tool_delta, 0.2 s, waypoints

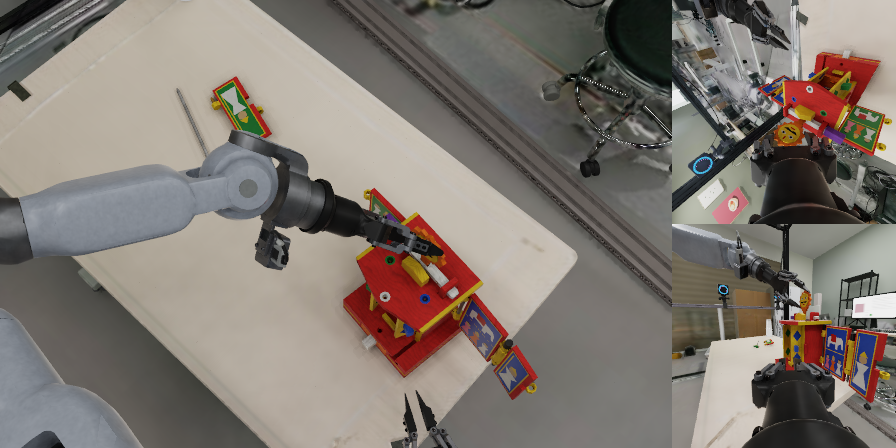R 111 1212 281, -24 9 97, 97 0 24, 16. L 123 1064 458, 82 57 -5, -45 69 56, 64. Camera 1335, 0 91 42, 100 0 0

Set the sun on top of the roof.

R500500500500500500499 L502501501500501500480
